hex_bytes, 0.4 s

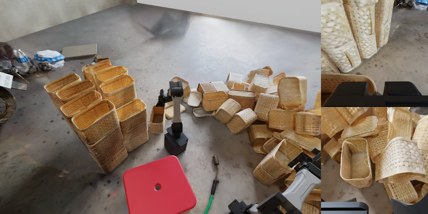R 760 856 333, 61 69 40, 55 -1 -83, 74. L -34 1098 1080, -91 41 4, 6 3 100, 3. Camera 1273, 0 72 70, 100 0 0

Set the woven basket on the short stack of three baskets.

8008008008008008000058008067FD800800800FFF
